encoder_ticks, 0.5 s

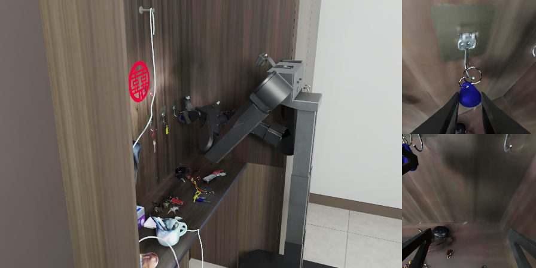R joints 2 4 -2 -113 -5 1 43, 440 -224 255, 92 1 -38, 1 -100 -1, 99. L joints 40 2 -61 84 30 42 -37, 541 -120 307, 84 -38 -39, -38 -92 9, 28. Camera -297 1664 935, 36 -87 -34, -93 -38 0
2075,2094,2023,766,1986,2055,2539,99,2509,2065,1352,2998,2385,2521,1628,28

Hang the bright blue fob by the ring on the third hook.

2075,2094,2023,766,1986,2055,2539,100,2511,2064,1337,2992,2400,2533,1638,18
